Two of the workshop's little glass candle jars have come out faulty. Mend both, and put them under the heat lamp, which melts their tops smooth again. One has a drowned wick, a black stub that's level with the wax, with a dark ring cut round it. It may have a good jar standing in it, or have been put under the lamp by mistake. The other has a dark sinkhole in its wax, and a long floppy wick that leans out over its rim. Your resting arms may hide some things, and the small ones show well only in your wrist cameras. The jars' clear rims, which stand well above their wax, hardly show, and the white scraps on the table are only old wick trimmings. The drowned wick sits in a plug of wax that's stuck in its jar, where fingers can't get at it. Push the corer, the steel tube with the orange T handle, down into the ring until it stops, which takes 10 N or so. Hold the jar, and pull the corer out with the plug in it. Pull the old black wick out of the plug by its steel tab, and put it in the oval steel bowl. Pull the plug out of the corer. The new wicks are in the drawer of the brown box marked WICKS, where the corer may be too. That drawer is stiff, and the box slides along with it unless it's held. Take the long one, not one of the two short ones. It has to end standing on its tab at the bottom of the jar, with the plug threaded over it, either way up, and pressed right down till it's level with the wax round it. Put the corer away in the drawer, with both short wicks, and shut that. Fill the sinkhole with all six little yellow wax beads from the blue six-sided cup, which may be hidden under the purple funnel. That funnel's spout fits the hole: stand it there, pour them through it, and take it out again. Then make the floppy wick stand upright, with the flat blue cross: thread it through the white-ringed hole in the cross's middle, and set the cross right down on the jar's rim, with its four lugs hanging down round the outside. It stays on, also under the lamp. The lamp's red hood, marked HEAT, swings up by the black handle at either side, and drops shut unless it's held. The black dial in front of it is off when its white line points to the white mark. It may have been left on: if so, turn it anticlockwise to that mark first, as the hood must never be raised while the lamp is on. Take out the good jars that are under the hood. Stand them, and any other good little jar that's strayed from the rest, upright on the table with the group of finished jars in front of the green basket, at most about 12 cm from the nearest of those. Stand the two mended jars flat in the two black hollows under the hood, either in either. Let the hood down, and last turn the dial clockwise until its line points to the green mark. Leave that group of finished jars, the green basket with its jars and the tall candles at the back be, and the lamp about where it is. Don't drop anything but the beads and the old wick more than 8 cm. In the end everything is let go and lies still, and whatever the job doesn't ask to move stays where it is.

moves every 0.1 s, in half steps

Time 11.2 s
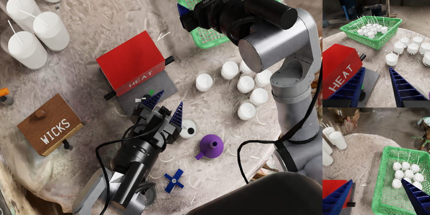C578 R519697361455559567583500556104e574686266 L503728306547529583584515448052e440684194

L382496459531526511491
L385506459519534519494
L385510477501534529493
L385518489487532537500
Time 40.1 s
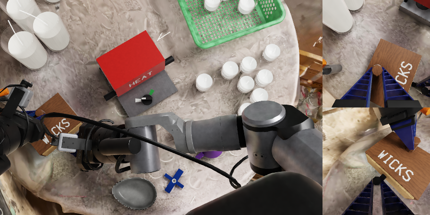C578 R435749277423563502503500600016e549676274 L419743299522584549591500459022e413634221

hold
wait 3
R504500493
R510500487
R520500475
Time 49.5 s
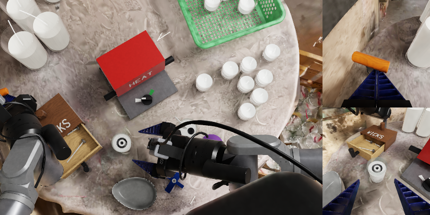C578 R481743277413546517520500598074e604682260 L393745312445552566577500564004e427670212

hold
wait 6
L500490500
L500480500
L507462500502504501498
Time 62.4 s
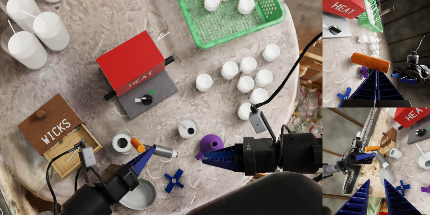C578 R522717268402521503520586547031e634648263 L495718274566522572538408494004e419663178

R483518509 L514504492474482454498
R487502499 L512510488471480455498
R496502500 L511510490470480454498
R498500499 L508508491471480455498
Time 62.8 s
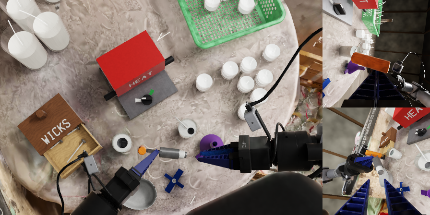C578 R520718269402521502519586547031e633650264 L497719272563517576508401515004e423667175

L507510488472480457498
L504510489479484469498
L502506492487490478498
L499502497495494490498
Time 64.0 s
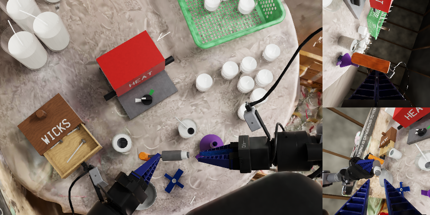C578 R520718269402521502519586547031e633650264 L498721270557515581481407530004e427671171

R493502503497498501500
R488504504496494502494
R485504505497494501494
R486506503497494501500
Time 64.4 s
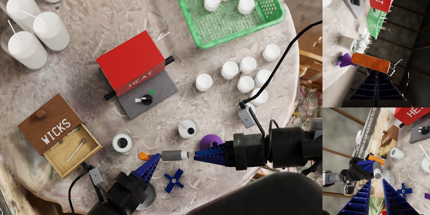C578 R517719269402520498517588544026e630652267 L498721270557514581481407530004e427671171

R492504502
R492502502
R490504501
R492504502
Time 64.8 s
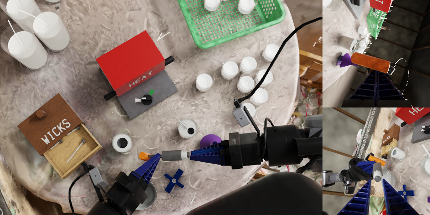C578 R515719269402519497516588544026e629653269 L498721270557514581481407530004e427671171

R495502501
R496502500
R497502501500500500494
R500500500500500500494
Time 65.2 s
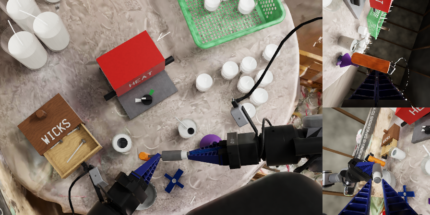C578 R514719270402520497516588544022e628654269 L498721270557514581481407530004e427671171

R502500501500500500488
R502502501500500500489
R502502501500500500491
R500500500500500500492
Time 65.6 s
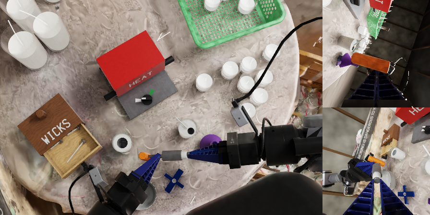C578 R514719270402520497516588544014e628654269 L498721270557514581481407530004e427671171

R500500500500500500495
R502500501500500500495
R502502501500500500504
hold
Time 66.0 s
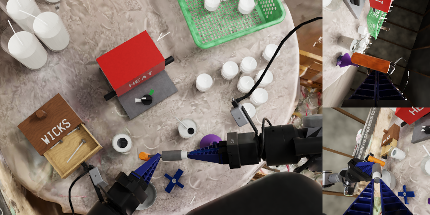C578 R514719270402520497516588544014e628654269 L498721270557514581481407530004e427671171

hold
hold
R507498500
R512498500
R525496501
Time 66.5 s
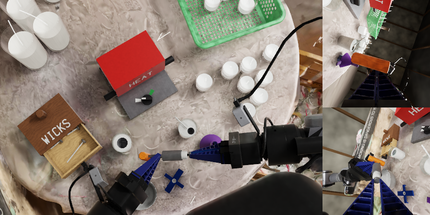C578 R515719270402519497516588544014e629653269 L498721270557514581481407530004e427671171

R537494501
R541492501
R539494500
R540494499
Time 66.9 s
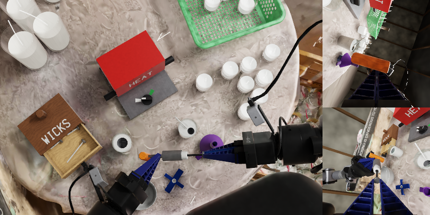C578 R523718270402519497516588544014e631648268 L498721270557514581481407530004e427671171

R542494497
R549504469505488491500
R558512439510476483500
R554518418514466480500
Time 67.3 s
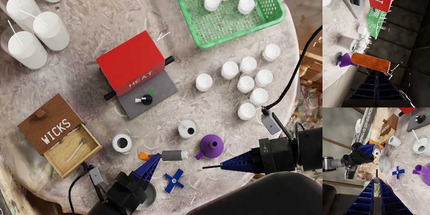C578 R534719261405528486517584551014e634640269 L498721270557514581481407530004e427671171

R546522409519462481500
R512526414526462492500
R482530417531462502500
R447528433536470517500
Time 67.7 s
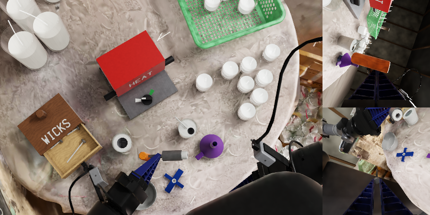C578 R537725245412537469507573568014e633639271 L498721270557514581481407530004e427671171

R427526447537478527500
R418526462538488530500
R416528473540494534500
R412528487541498532500
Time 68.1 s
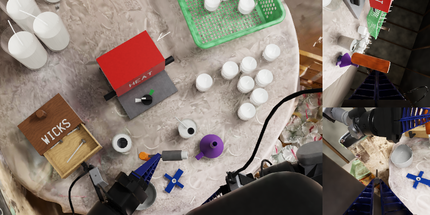C578 R517730235408524468481544588014e627661263 L498721270557514581481407530004e427671171

R409530499541504529500
R405530522539506524500
R407532538536508517500
R410530553534508513500
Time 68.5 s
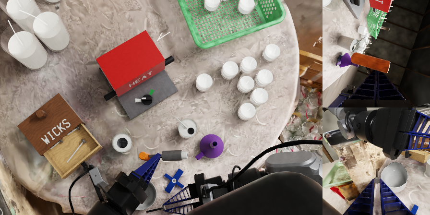C578 R497736239404516477479514597014e616676254 L498721270557514581481407530004e427671171

R414528558530508509500
R438520549521506503500
R462512533512504503500
R484508516506502501500
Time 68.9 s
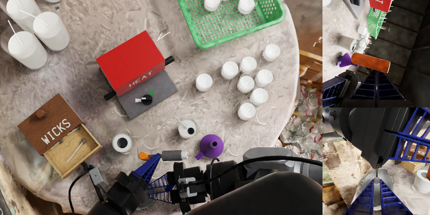C578 R486740247403516483483501598014e607683253 L498721270557514581481407530004e427671171

R496502507
hold
hold
hold
R501500503503500499517
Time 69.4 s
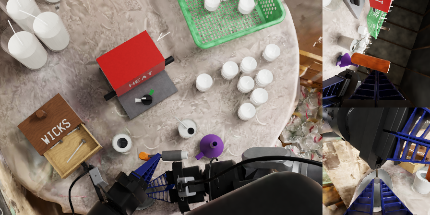C578 R486740248403515483483501599016e606683253 L498721270557514581481407530004e427671171

R502500501503500499517
R500500500500500500511
hold
hold
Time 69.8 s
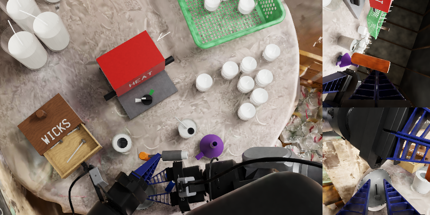C578 R486740248403516483483500599029e606683253 L498721270557514581481407530004e427671171

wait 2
R513498498492502498500
R525494497485504493500
R549488492471510487500
R566480491458514484500
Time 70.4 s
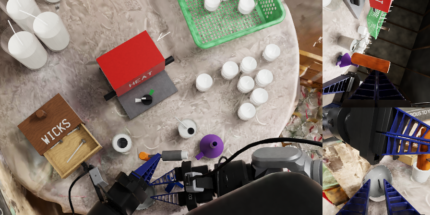C578 R493738248403519486489517598029e613678255 L498721270557514581481407530004e427671171

R572470497454512484500
R569464506452510483500
R561454518451506484500
R556446524452504487500
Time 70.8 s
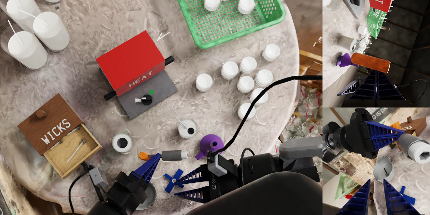C578 R507731251405526484500553585029e624664263 L498721270557514581481407530004e427671171

R554446535454502487500
R553448539453500485500
R549456555453502485500
R547466566452504483500
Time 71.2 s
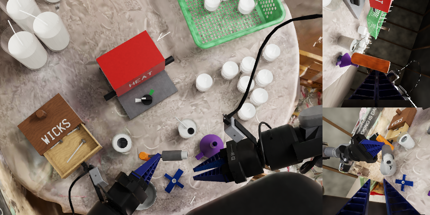C578 R518720260407528476509580559029e626647277 L498721270557514581481407530004e427671171

R531482565461502483500
R513492559471502487500
R496498533485502493500
R487504511
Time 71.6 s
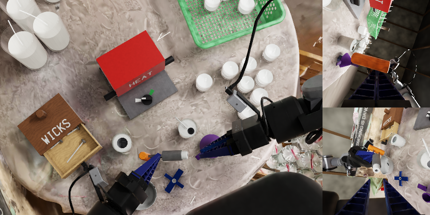C578 R520718270409531472516588545029e622641284 L498721270557514581481407530004e427671171

R490504497
hold
hold
hold
R496502500
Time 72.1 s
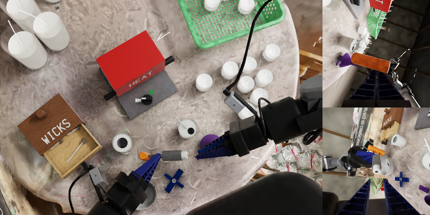C578 R519719269409531472516588544029e622642284 L498721270557514581481407530004e427671171

R491502499
R484502500
R481502500
R481502500
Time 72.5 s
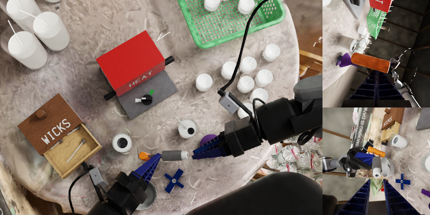C578 R516719269409531472516588544029e620643285 L498721270557514581481407530004e427671171

R490502501
R492502502
R488504500
R487504499
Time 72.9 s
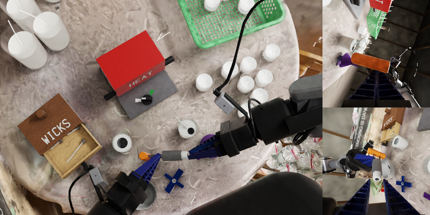C578 R514719269409531472516588544029e619644286 L498721270557514581481407530004e427671171

R490502501
R492502502
R495502501500500500471
R500500500500500500471
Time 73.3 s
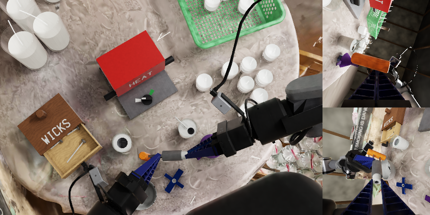C578 R512720269409531472516588544018e618645286 L498721270557514581481407530004e427671171

R500500500500500500483
R500500500500500500483
R500500500500500500483
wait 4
R504500500
R509498501
R520496502
R528496500
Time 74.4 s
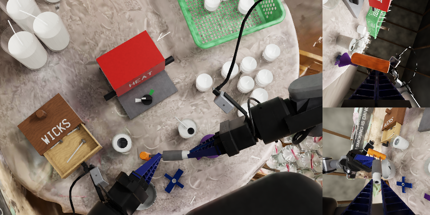C578 R514719270409530472515588544018e619644286 L498720270557514581480407530004e427671171

R532498501
R532496501
R532496501
R532498501
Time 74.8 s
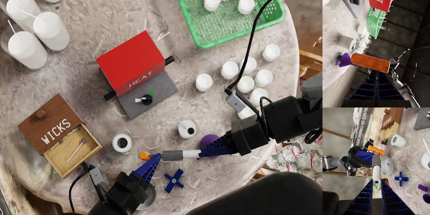C578 R521718270409531472516588544018e622641284 L498720270557514581481407530004e427671171

R522498499
R514498499
R507498500
R504500500
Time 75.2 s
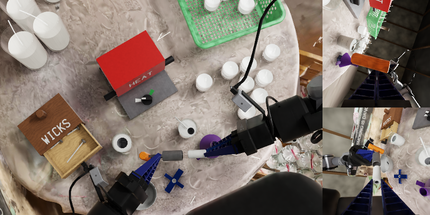C578 R523717270409531472516588544018e624639283 L498720270557514581481407530004e427670170

hold
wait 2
R488496512499508497490 L484504500496496507498
R476490525497514493490 L469508500492490514498
R451476547493528489490 L444512499489480526498
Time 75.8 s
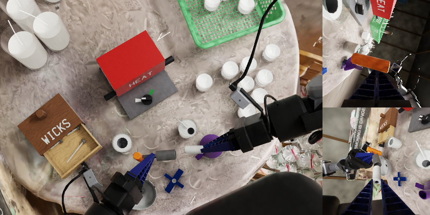C578 R520717274408534480524588540018e624639283 L493723271551523583487407533003e428669166

R433468569492542486490 L427516498484474537498
R425462569488546486490 L430514493488478544498
R427464566482546487490 L444506492492484549498
R430466563478546489490 L465502484501496549498
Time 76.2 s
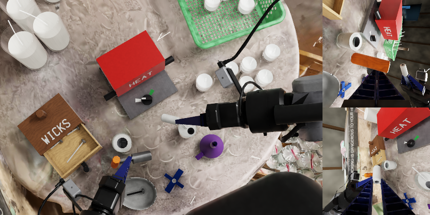C578 R506711290411545507545587519018e624642282 L479727269528543586516410540003e437668153

R434472559476546490490 L482494480508508549498
R440476550473546491490 L497494475513520548498
R442476547472546492490 L508490475518526544498
R447480541469544493490 L514494473517530541498
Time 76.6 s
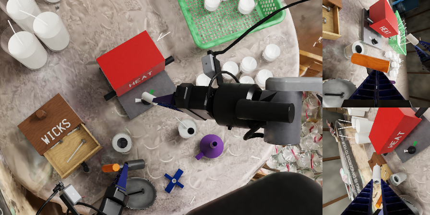C578 R494708300421556526553583482018e616659280 L478725264525543587552418525003e439665148

R450482533467542492490 L520496475518534539498
R452484525466540491490 L523498481518536539498
R454486519464538490490 L524502487516534540498
R456492511462536489490 L529504499516534540498
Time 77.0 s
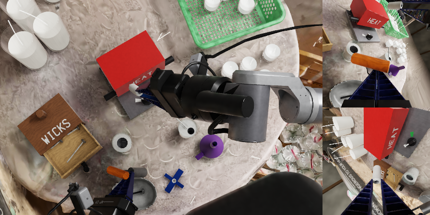C578 R485707304435570530548568445018e598669283 L482725260534541584577437499003e434662150

R457494505462536489490 L535506505515536542498
R461500495460534485490 L543512514514536543498
R462500489458530484490 L548514522513536541498
R466504482459528480490 L557516530513536541498
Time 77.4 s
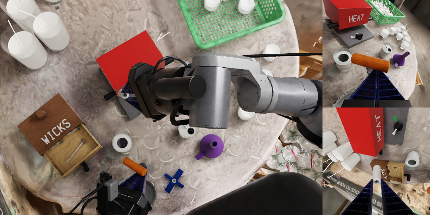C578 R477708302451585520538541417018e577670287 L491729263542546578590465472003e428665161

R470510477458526477490 L561522534511536544498e481536586
R472514469459522475490 L570524542512536542498
R477520465460520474490 L574526547512536542498
R484516472470514480490 L555536533507526530498
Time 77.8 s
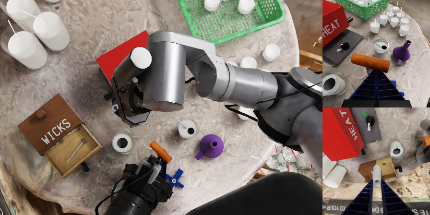C578 R472712295469595499529508405018e559667288 L503735272545553572586496449003e426672179

R490510482480508486490e467466515 L535540519505514515498
R495504492491504492490e491466523 L512538507500506507498
R500500504 L505524503
L502512501
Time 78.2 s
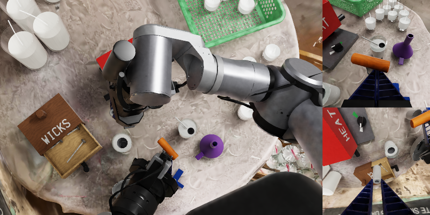C578 R471713293473596493527501404018e556662291 L506741273545555570584501445003e429676184

L504504500
L505498499
L505498499
L505500499
L504498498
L504498498
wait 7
L502504501
L502506501
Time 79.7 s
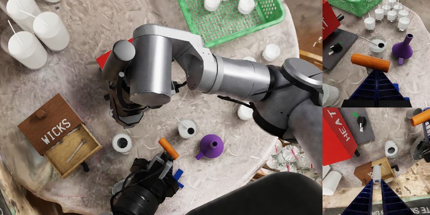C578 R471712293473596494526501404018e556662291 L506742273545555570584501445003e429676184

L502510501
L501514498
L500512500
L500510500
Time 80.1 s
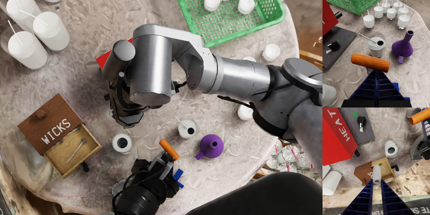C578 R471712293473596494526501404018e556662291 L507744273546555570583501445003e430677184

L501508503
L499508502
L498504503
L498502503
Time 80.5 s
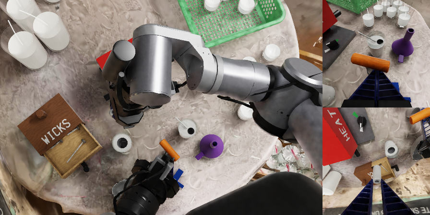C578 R471712293473596494526501404018e556662291 L507745273546555570583501445003e431678184

hold
hold
hold
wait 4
L500500500500500500514
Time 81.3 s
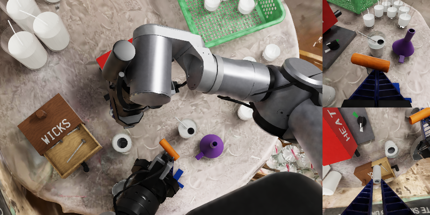C578 R471712293473596494526501404018e556662291 L507745273545555570583501445003e431678184

L500500500500500500512
L500500500500500500508
hold
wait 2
L495494492
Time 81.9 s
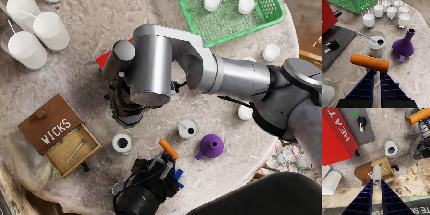C578 R471712293473596494526501404018e556662291 L507745273546555570583501445014e431677183

L490488485
L477478472498496499500
L469470467497494498500
L456472483488480493500
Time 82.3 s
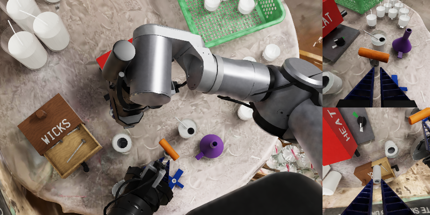C578 R471712293473596494526501404018e556662291 L503741269544555570585500447014e428674179

L450476502479464488500
L446478512477458484500
L444482515477456484500
L441484516477454484500
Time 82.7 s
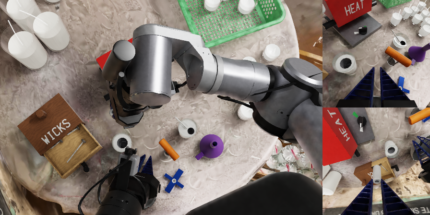C578 R471712293473596494526501404018e556662291 L491737270529564571596484475014e426672176

L444484515478452482500
L447488515481452481500e521516489
L449490511483454482500e524518491
L446494507481452481500
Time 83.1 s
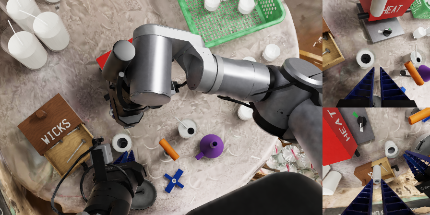C578 R471712293473596494526501404018e556662291 L477735273511573568593468519014e430675175

L448494508484452481500
L451494508484452481500
L452498506484450481500
L452496506485450482500
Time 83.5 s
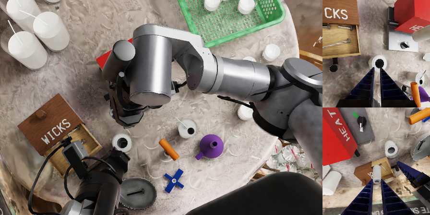C578 R471712293473596494526501404018e556662291 L468735274500579561577461551014e434678177

L453498504486452480500
L456498504488452481500e533526515
L456500504487450483500e537528520
L459502499486450480500
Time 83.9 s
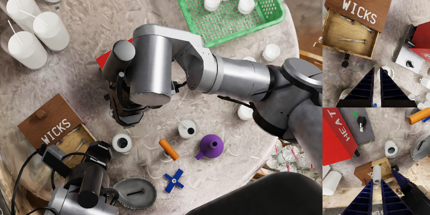C578 R471712293473596494526501404018e556662291 L459734275491586551546458578014e440683180

L459502499486450480500
L461500500488450481500
L465500500487450483500
L466502498487450483500
